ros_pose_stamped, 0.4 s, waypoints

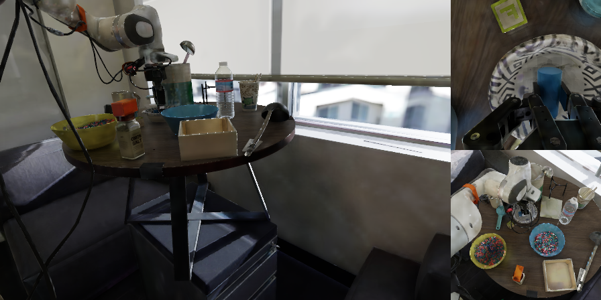R 677 120 32, -2 -4 -100, 54 84 -4, 29. Camera 62 -611 229, 75 55 -36, 57 -82 -5
pose: {position: {x: 0.6772, y: 0.1204, z: 0.0318}, orientation: {x: -0.284, y: -0.959, z: 0.021, w: 0.004}}
gripper: {position: 0.0288}

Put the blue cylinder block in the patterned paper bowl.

pose: {position: {x: 0.6800, y: 0.1204, z: 0.0218}, orientation: {x: -0.276, y: -0.961, z: 0.001, w: 0.003}}
gripper: {position: 0.0002}
